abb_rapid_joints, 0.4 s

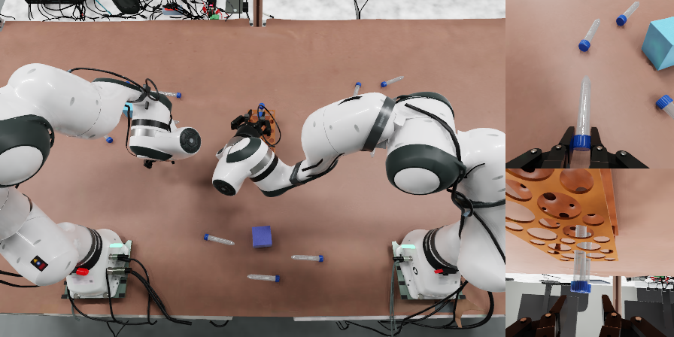R joints 50 45 23 -97 -90 101 -47, 448 13 124, 87 -24 -42, 23 97 -7, 42. L joints -40 14 -1 -149 56 132 -156, 340 401 42, 24 59 -77, 91 -41 -4, 21. Camera -91 18 1045, 35 1 -94, 0 -100 -1
T_ROB_R: MoveAbsJ [50.1,45.3,22.7,-96.8,-90.1,100.5,-47.3], vmax, fine, tool0;
T_ROB_R: g_MoveTo 41.9;
T_ROB_L: MoveAbsJ [-39.5,13.7,-1.0,-149.1,55.9,132.2,-155.8], vmax, fine, tool0;
T_ROB_L: g_MoveTo 20.6;

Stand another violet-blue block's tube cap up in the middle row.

T_ROB_R: MoveAbsJ [50.4,45.7,28.7,-90.4,-76.5,97.1,-72.8], vmax, fine, tool0;
T_ROB_R: g_MoveTo 41.7;
T_ROB_L: MoveAbsJ [-35.8,13.3,-3.8,-136.1,29.7,124.7,-131.3], vmax, fine, tool0;
T_ROB_L: g_MoveTo 0.0;
